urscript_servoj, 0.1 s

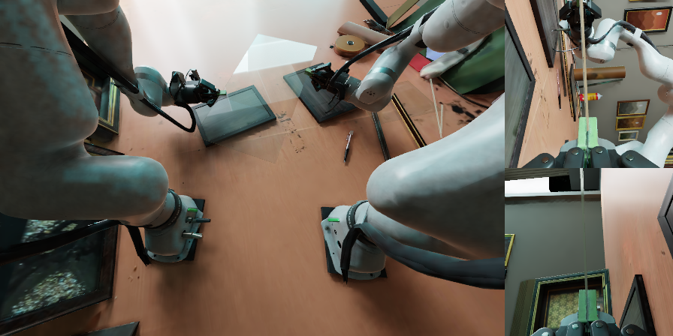R joints -21 42 11 -117 107 102 -70, 651 -183 121, 54 84 3, 2 2 -100, 3. L joints 5 39 13 -121 -81 77 75, 490 186 129, 5 -100 1, -3 1 100, 3. Camera -61 6 600, 41 6 -91, 7 -100 -3
servoj([-0.3644, 0.7387, 0.1861, -2.0339, 1.8689, 1.7826, -1.2221]) # right
rq_move(247) # right
servoj([0.0946, 0.6855, 0.2301, -2.1156, -1.4156, 1.3518, 1.3110]) # left
rq_move(246) # left

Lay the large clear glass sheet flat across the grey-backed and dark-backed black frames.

servoj([-0.4140, 0.6357, 0.1621, -2.1938, 1.8814, 1.7672, -1.2610]) # right
rq_move(255) # right
servoj([0.0713, 0.7269, 0.2117, -2.0187, -1.3969, 1.3547, 1.2350]) # left
rq_move(255) # left
